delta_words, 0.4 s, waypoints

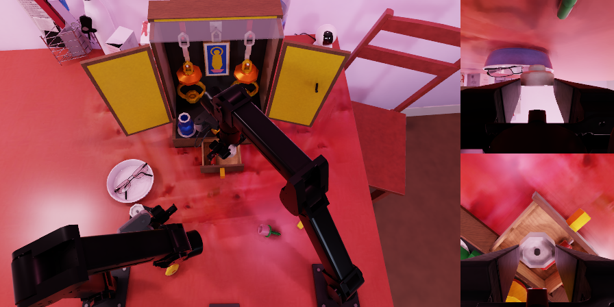R 16 778 377, 0 100 -1, -68 -1 -74, 40. L -234 798 189, -57 51 64, -74 2 -67, 40. Camera 861, 2 90 43, 100 -2 0

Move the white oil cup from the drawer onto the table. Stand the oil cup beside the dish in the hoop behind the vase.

R right 71 down 2 near 12 cw 28 tipright 1 close 40 L right 88 up 35 away 58 tipnear 5 cw 5 tipright 6 close 40
